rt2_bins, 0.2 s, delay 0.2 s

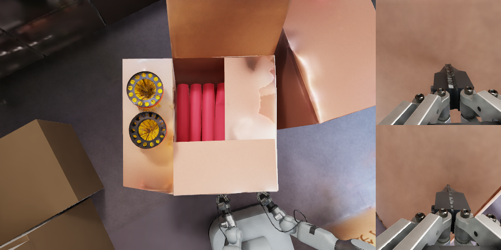R 355 -74 422, 86 36 -36, 47 -82 32, 0. L 402 144 433, 94 1 -35, 15 -90 40, 0. Camera 723 268 1794, 8 -2 -100, -24 -97 0

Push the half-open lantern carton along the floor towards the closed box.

0 128 128 124 129 128 130 255 124 109 124 129 129 119 255
